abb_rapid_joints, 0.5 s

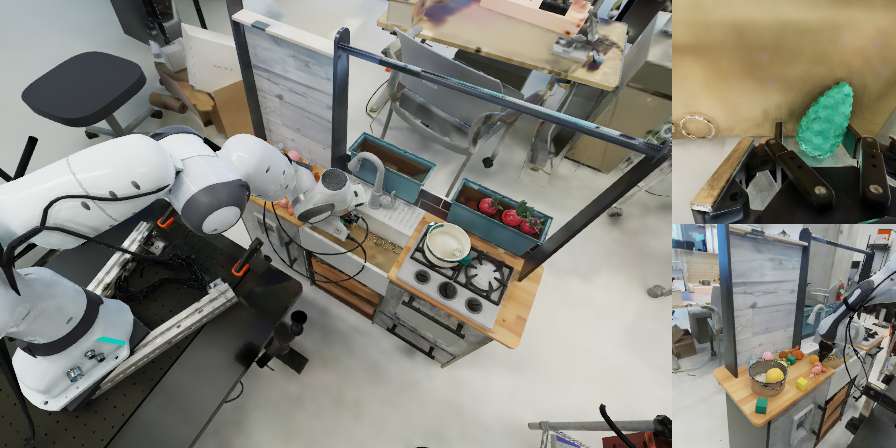R joints -19 86 5 -68 12 166 -36, 679 -174 -86, 24 6 -97, -9 100 4, 63. Camera 134 -515 926, 44 29 -85, 56 -83 0
MoveAbsJ [-19.1,85.8,5.1,-67.8,12.4,166.1,-35.6], vmax, fine, tool0;
g_MoveTo 63.0;

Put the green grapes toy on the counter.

MoveAbsJ [-19.1,85.2,5.1,-69.2,12.8,166.6,-36.5], vmax, fine, tool0;
g_MoveTo 63.2;
